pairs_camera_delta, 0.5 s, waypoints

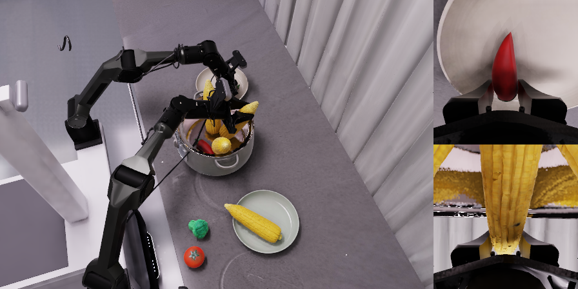R 95 -103 1139, 93 0 37, -22 -81 54, 38. L 56 -214 1374, 36 36 86, -41 -77 49, 32. Camera 1073, 0 -54 -84

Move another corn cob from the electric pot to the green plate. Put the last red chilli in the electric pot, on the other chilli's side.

R: position x=+27 y=-8 z=-79 rotation rx=+6.9 ry=-3.6 rz=+4.8 grip=-38 | L: position x=+10 y=-19 z=-56 rotation rx=+1.2 ry=+3.0 rz=-5.1 grip=-32
